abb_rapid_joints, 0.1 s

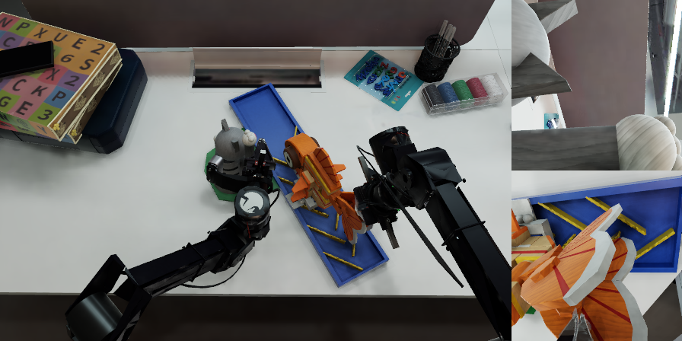R joints 17 92 90 -73 -7 89, 321 -184 174, 17 20 -97, -93 -30 -22, 0. L joints -46 111 65 46 -41 -82, 455 7 199, 100 -7 -4, 3 -13 99, 0. Camera 5 1 938, 47 2 -88, 0 -100 -2
T_ROB_R: MoveAbsJ [16.9,92.4,90.3,-73.1,-7.4,88.9], vmax, fine, tool0;
T_ROB_R: g_MoveTo 0.0;
T_ROB_L: MoveAbsJ [-45.5,110.8,65.0,45.8,-40.7,-82.3], vmax, fine, tool0;
T_ROB_L: g_MoveTo 0.0;

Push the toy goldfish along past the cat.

T_ROB_R: MoveAbsJ [22.2,91.8,89.4,-71.7,-5.9,94.9], vmax, fine, tool0;
